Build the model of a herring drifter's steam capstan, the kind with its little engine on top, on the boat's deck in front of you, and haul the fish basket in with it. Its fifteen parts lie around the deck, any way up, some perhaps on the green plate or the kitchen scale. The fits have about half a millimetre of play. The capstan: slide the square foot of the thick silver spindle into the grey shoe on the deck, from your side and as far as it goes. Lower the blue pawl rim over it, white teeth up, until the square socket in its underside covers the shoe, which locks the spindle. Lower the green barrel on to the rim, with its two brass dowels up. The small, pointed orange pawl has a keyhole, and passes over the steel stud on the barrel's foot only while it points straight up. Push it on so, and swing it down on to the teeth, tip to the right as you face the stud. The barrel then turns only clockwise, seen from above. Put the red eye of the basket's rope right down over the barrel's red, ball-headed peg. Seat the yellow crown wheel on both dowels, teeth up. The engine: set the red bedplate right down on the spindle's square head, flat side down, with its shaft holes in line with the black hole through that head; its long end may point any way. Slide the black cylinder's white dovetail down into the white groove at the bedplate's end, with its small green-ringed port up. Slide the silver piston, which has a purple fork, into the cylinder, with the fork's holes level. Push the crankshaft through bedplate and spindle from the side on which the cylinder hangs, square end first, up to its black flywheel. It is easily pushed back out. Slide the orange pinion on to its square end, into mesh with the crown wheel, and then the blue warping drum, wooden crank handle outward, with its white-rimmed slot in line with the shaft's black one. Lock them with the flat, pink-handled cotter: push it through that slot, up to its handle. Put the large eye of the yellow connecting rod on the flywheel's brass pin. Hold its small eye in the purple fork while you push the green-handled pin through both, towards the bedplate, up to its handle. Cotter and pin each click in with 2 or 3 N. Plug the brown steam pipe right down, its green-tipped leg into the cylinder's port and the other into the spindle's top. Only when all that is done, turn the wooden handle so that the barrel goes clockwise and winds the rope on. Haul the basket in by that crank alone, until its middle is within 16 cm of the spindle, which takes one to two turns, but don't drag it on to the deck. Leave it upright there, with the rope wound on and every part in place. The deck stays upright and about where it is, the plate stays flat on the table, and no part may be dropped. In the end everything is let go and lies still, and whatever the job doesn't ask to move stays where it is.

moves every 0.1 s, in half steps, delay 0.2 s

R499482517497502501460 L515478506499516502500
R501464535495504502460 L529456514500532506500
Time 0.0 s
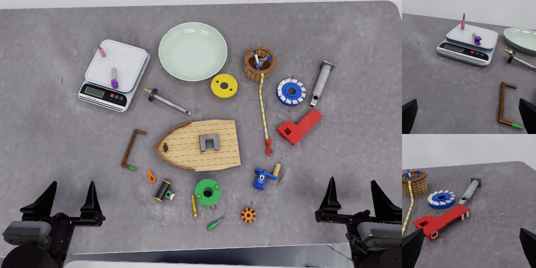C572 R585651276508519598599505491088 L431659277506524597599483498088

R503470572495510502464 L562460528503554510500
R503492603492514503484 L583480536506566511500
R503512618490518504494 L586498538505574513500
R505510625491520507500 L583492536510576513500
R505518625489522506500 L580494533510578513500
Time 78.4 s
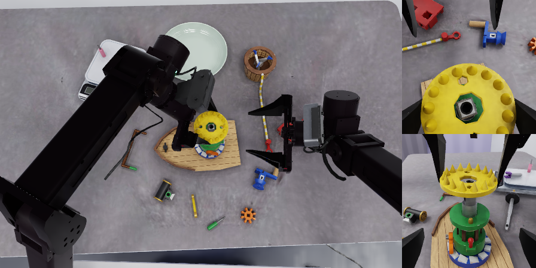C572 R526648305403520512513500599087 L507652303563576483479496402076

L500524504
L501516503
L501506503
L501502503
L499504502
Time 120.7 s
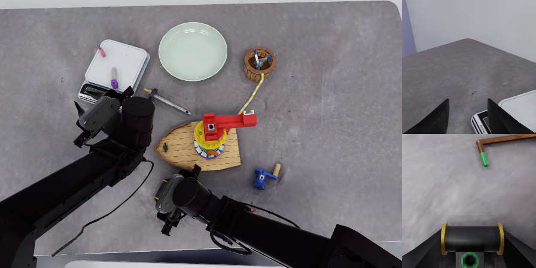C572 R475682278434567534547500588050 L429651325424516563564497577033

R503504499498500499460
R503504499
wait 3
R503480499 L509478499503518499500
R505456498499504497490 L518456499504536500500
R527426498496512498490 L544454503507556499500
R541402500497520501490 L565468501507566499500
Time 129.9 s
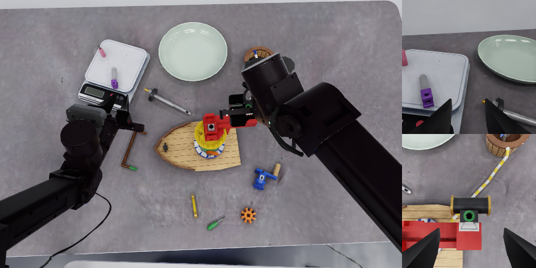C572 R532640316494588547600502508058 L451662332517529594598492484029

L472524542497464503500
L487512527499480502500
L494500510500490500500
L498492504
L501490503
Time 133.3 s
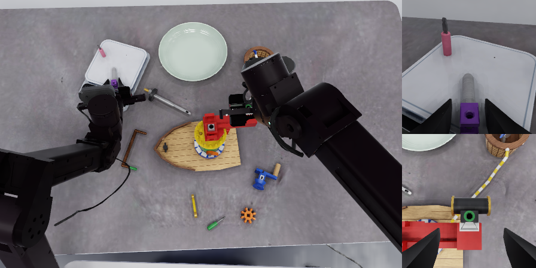C572 R532639316494588547600502508058 L441676350488532594599495515029

L500500500500500500485
L500500500500500500487
L500500500500500500487
L500498500500500500487
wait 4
L503476499499502497490
L503452499496506494490
L533438488485518479490
L562440476475528466490
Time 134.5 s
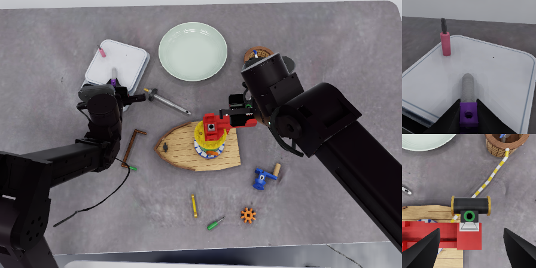C572 R532639316494588547600502508058 L441673350489533594599495513014

L589460461464540455490
L599478454458544448490
L597488453455546447490
L593486454455546447490
L585484455457546448490
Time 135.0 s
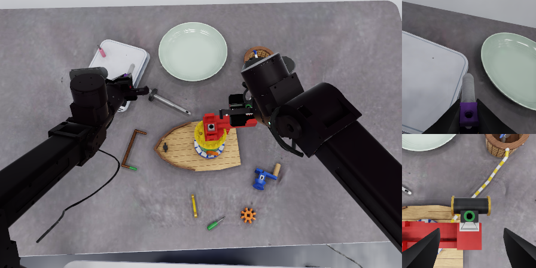C572 R532639316494588547600502508058 L458661343525550583594466492014

L585484455457546446490
L584488454457548446490
L584488454457548448490
L584482454457548448490
L586480453457546448490
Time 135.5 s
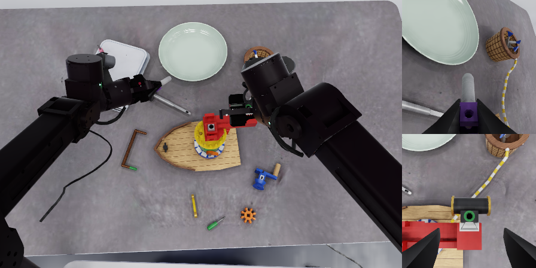C572 R532639316494588547600502508058 L477656334569552551568429480014

L592480449458546448490
L594480450458546448490
L590484455465542453490
L584488459470536457490
L567504473479528467490
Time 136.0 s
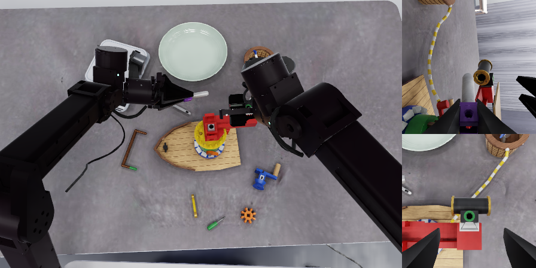C572 R532639316494588547600502508058 L500652323597523504523403494014

L552520484484522476490
L524516495490512487490
L508504497496506494490
L501494498
hold
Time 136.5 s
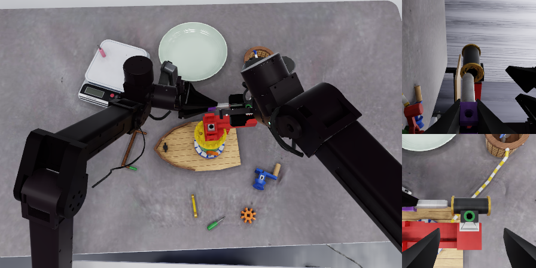C572 R532639316494588547600502508058 L512654318599502486503400506014

hold
hold
L502502496
L502500494
L507500494
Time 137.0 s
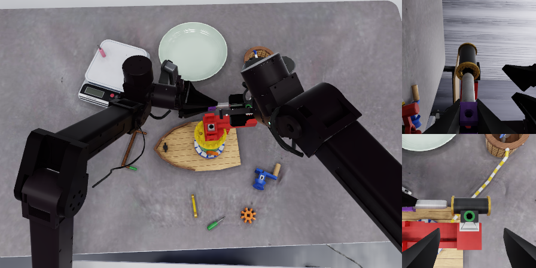C572 R532639316494588547600502508058 L512653318599501485502400506014

L510500496
L512500498
L513500501
L512500503
L514500503
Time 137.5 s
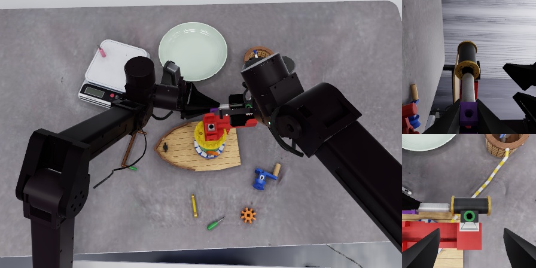C572 R532639316494588547600502508058 L514653317599501484502400506014

L514500503
L514502502
L514500502
L513500501
L509500499
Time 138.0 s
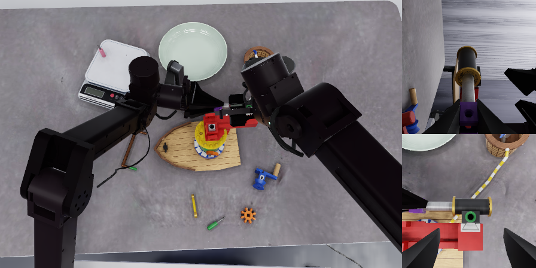C572 R532639316494588547600502508058 L516653318599501484502400506014

L504500500
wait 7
L503500499499502502490
L505500498498502506490
L503500497
hold
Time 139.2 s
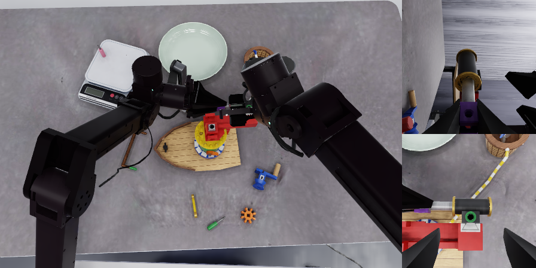C572 R532639316494588547600502508058 L518653318599501484502400506014

hold
hold
hold
hold
hold
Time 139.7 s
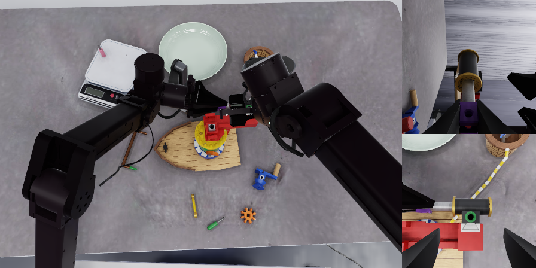C572 R532639316494588547600502508058 L518653318599503484504400507014

hold
L501500498500496500490
L502500501498490499490
L510500502498492499490
L520500504
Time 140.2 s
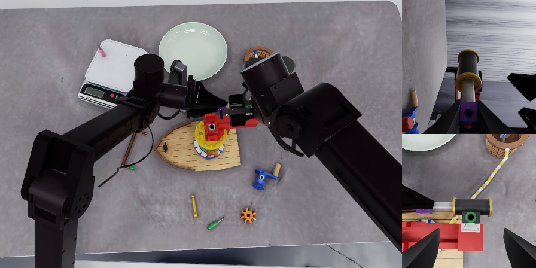C572 R532639316494588547600502508058 L518653318599504486505400507014

L526500504
L528500505
L523502507
L521504507
L516504509502494501490
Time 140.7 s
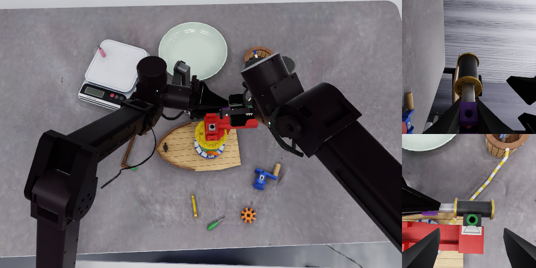C572 R532639316494588547600502508058 L520653317599503485504400508014

L516504509502494501490
L514504508502494501490
L514504508502492501490
L514504508502492501490
L510504508502494501490
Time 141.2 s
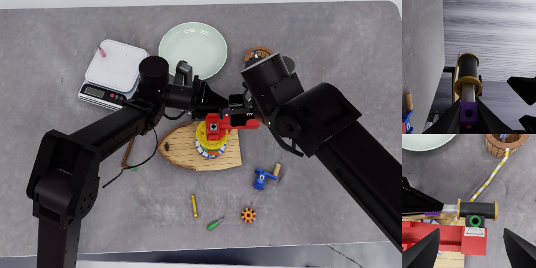C572 R532639316494588547600502508058 L521653317599502485504400508014

L503502508
L498500506
L498502506
L498500504
L497500503
L497500503
L498500504
L498500504
L497500503
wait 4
L496500500501502498490
L492500499504506495490
L492500499503508497490
L494500498501506498490
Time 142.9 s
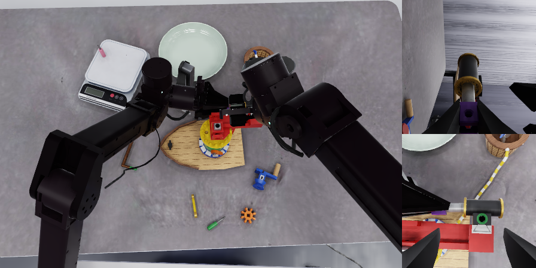C572 R532639316494588547600502508058 L523653318599503487504400507014

L496500494
L496500494
L494500493
L496500494
L496500494
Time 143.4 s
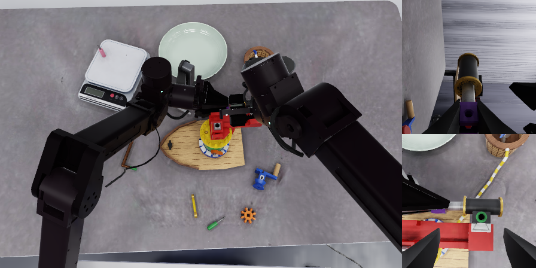C572 R532639316494588547600502508058 L523653318599502486503400505014

L496500494
L496500494
L499500493
L500500494
L500498496
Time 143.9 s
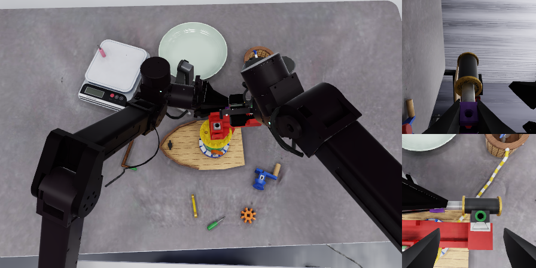C572 R532639316494588547600502508058 L522653318599502486502400505014

L502498496
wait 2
L501500498498504499490
L502500501496506500490
L504500502
L506500502
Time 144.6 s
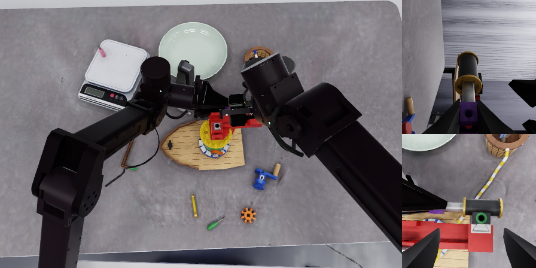C572 R532639316494588547600502508058 L522653318599501484502400506014

L508500501
L509500499
L513500501
L514500503
L516500502
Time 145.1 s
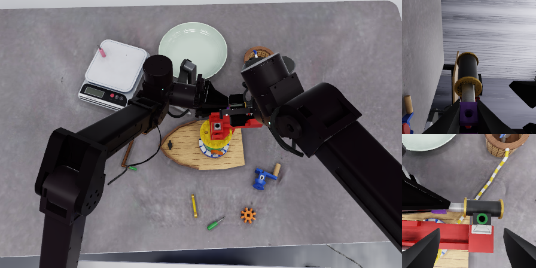C572 R532639316494588547600502508058 L523653318598501482503400507014

L516500502
L512500503
L507500503
L503500503
hold
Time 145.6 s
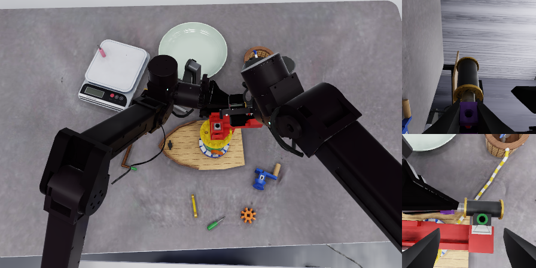C572 R532639316494588547600502508058 L526653318598501482503400507014

hold
hold
L504500502502494501490
L504500502502490501490
L502500501500492500490
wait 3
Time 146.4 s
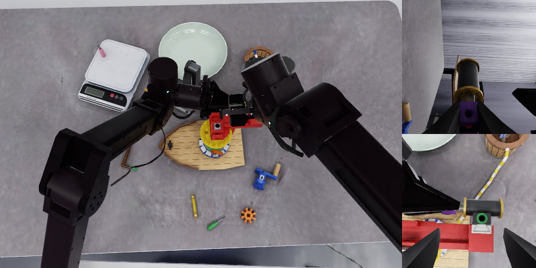C572 R532639316494588547600502508058 L526654318599501485502400507014

hold
L502500501500498500514
L502500501500498500509
L502500501500500500506
L499496497
